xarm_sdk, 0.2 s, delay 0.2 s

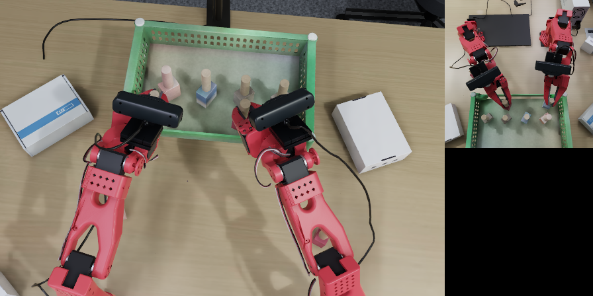R 319 -13 182, 75 40 -53, 50 -86 6, 15. L 325 108 198, 84 -20 -50, 27 96 8, 11. Camera 4 7 831, 36 1 -93, 6 -100 2
right.set_servo_cartesian([319.4, -13.3, 182.3, 173.2, -57.9, 35.8])
right.set_gripper_position(107)
left.set_servo_cartesian([324.9, 107.9, 198.1, 171.2, 59.5, 156.7])
left.set_gripper_position(81)

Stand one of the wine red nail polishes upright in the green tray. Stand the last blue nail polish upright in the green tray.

right.set_gripper_position(236)
left.set_servo_cartesian([325.8, 109.4, 197.0, 171.1, 58.6, 157.2])
left.set_gripper_position(235)
